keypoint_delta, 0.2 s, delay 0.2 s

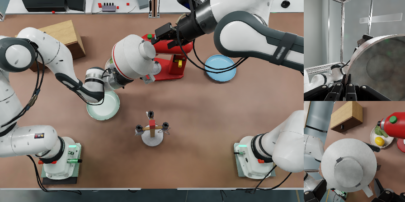R 26 551 432, -70 71 6, 69 66 28, 88. L -31 709 433, 74 -67 -5, -67 -74 4, 4. Camera 1058, -1 93 36, 100 1 0

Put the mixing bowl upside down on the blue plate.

R502497501492486497491498502 L500500500503503500497497500
